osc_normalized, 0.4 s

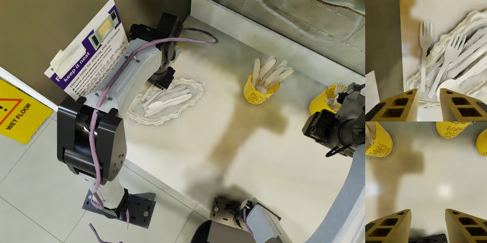R 224 -313 219, 27 -11 -96, -39 -92 -1, 38. L 379 117 104, 14 15 -98, -36 -91 -19, 23. Camera 63 12 760, 28 1 -96, 9 -100 1

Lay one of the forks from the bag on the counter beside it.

[-0.003, -0.012, 0.003, 0.004, 0.002, -0.003, 0.17, 0.057, -0.002, -0.097, 0.027, 0.035, -0.017, 0.54]
